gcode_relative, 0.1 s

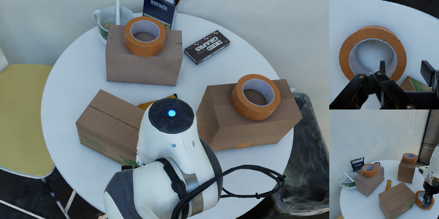R 390 108 68, 0 0 -100, -1 100 0, 56. Camera 152 183 824, 50 -14 -85, -7 -99 12

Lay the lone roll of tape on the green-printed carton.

G91 G1 X-0.3 Y0.1 Z-1.3 A0.0 B0.0 C0.0 S56.3
